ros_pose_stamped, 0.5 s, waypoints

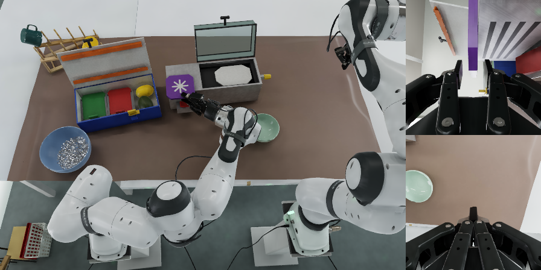R 418 -476 376, 0 -1 -100, 9 -100 1, 0. L 456 90 140, 52 86 2, 1 2 -100, 32. Camera -230 27 1163, 44 -1 -90, -2 -100 0
right_pose: {position: {x: 0.4177, y: -0.4758, z: 0.3757}, orientation: {x: 0.999, y: 0.044, z: 0.000, w: 0.006}}
right_gripper: {position: 0.0000}
left_pose: {position: {x: 0.4560, y: 0.0896, z: 0.1396}, orientation: {x: -0.675, y: 0.188, z: -0.191, w: 0.688}}
left_gripper: {position: 0.0320}

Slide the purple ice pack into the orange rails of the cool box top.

right_pose: {position: {x: 0.4178, y: -0.4757, z: 0.3755}, orientation: {x: 0.999, y: 0.044, z: 0.000, w: 0.006}}
left_pose: {position: {x: 0.4564, y: 0.0926, z: 0.1397}, orientation: {x: -0.679, y: 0.192, z: -0.189, w: 0.683}}
left_gripper: {position: 0.0000}
